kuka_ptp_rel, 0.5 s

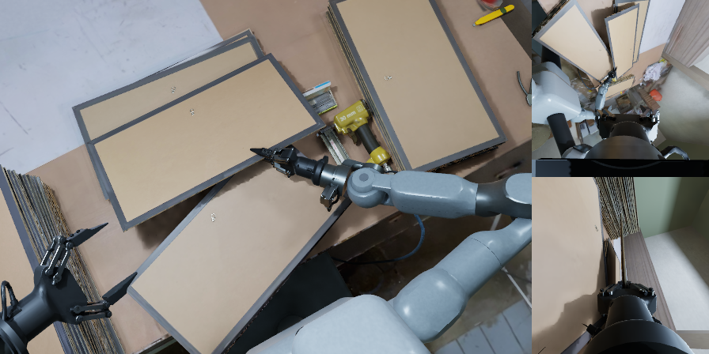R joints 19 9 -82 123 -5 -5 14, 509 -116 158, 75 64 -20, 28 -2 96, 10. L joints 44 51 -37 -86 76 6 -86, 335 189 643, 27 -81 -52, 87 -2 49, 89. Camera 178 29 1363, 21 -11 -97, -47 -88 0

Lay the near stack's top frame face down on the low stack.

R: PTP_REL {A1 2.80, A2 16.39, A3 4.75, A4 -13.53, A5 13.84, A6 -7.05, A7 -8.57}
R: GRIP(0.4)
